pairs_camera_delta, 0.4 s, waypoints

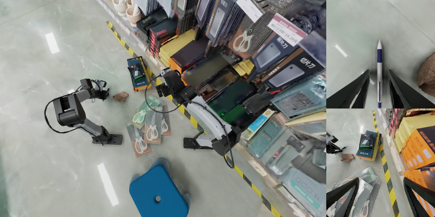R 16 -140 789, -31 -37 87, 89 -44 13, 97. L -450 -115 1067, 15 -14 98, 97 23 -11, 41. Camera 964, -3 -35 -94

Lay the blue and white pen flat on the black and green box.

R: position x=+13 y=+12 z=-10 rotation rx=-0.7 ry=-0.2 rz=-0.3 grip=+1 | L: position x=+0 y=+0 z=+0 rotation rx=+0.0 ry=+0.1 rz=+0.1 grip=-1
